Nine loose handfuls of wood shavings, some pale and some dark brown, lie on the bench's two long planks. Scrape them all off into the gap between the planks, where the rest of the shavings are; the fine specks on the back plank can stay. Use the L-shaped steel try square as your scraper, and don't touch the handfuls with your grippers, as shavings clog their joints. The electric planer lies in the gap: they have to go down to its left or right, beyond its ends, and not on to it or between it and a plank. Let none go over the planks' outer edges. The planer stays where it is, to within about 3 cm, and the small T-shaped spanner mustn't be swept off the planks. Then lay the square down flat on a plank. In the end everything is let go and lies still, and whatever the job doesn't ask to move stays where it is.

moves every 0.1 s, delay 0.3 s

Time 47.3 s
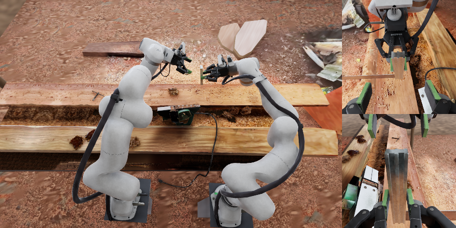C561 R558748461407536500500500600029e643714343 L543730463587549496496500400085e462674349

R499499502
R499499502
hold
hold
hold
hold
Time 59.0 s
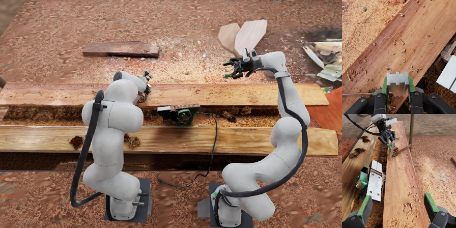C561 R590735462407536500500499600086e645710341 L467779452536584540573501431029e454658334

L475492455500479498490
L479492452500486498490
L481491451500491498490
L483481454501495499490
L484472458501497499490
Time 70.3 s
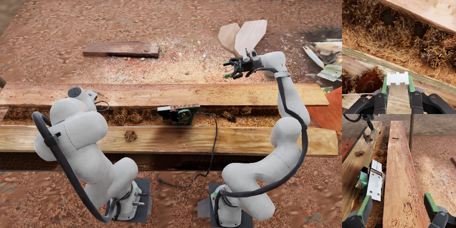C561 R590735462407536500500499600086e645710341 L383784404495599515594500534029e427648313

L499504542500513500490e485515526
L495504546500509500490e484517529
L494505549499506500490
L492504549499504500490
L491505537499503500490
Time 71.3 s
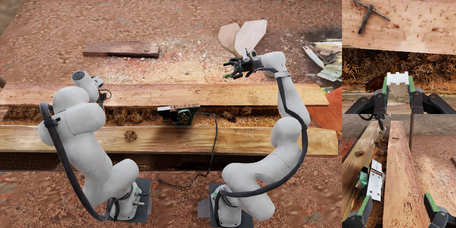C561 R590735462407536500500499600086e645710341 L386781431500599516599499510029e421655326

L499485500
L500494497
L501499497
L501500497
L500500497
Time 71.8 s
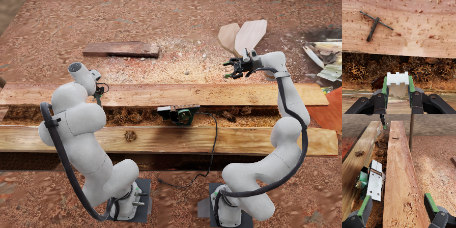C561 R590735462407536500500499600086e645710341 L384772434499599516600499510029e422655325

L500499498
L499499498
L499499497
L498499497
L498500497
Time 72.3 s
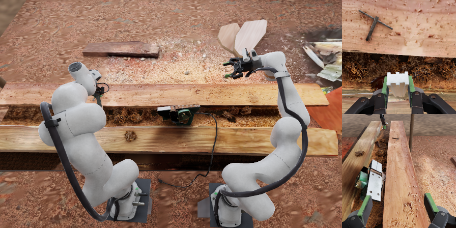C561 R590735462407536500500499600086e645710341 L385772434499599516600499510029e422655325

L499500498
hold
hold
hold
hold
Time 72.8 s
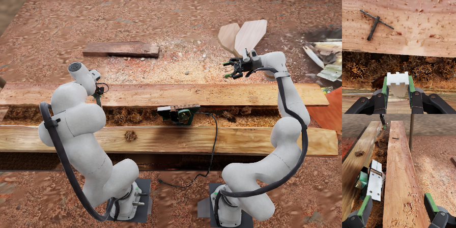C561 R590735462407536500500499600086e645710341 L384772434499599516600500510029e422655325

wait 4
L515499501501497501490
L530498502502495501490
L542497504503493501490
L549496505504493502490
L550495504505492502490
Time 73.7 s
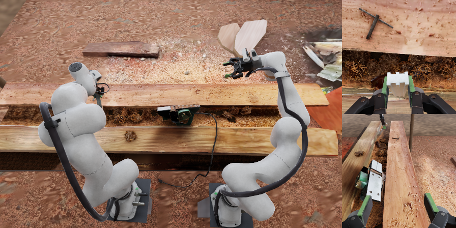C561 R590735462407536500500499600086e645710341 L387772433498599515599500512029e423654324

L549495503505492502490
L547495502505491502490
L547495502505491502490
L546495503505491502490
L547495502506492502490
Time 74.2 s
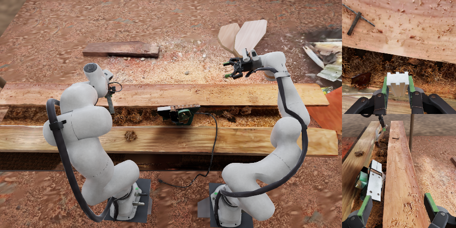C561 R590735462407536500500499600086e645710341 L406771434495598518598501522029e430651321

L547495501506492501490
L547495500506492501490
L547495496506491501490
L546494493506491502490
L546494490506491502490
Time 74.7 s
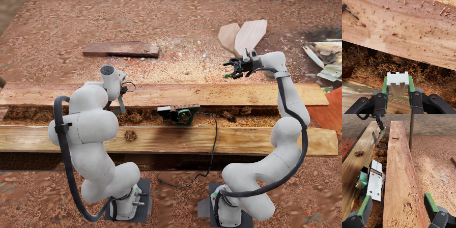C561 R590735462407536500500499600086e645710341 L424770433491597522595501532029e436649318

L545494485506492501490
L544494481506492501490
L542495479506492501490
L539495475506492501490
L537495472507493501490
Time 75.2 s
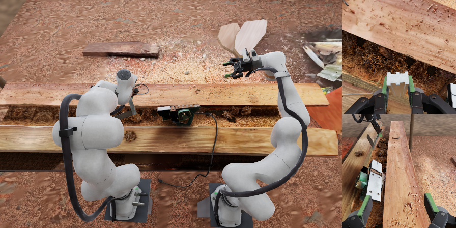C561 R590735462407536500500499600086e645710341 L441770427486596525590502543029e442647312

L536494469507493501490
L534494466506493501490
L533494465506494501490
L531493464506494501490
L530493463506494501490
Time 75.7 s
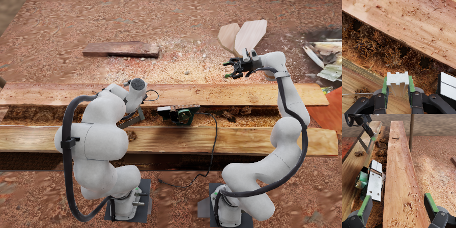C561 R590735462407536500500499600086e645710341 L454770415481594527585502552029e447644303

L530493463506494502490
L530492463506494502490
L530495463506495502490
L529497464505495502490
L522508474504496501490e504501483
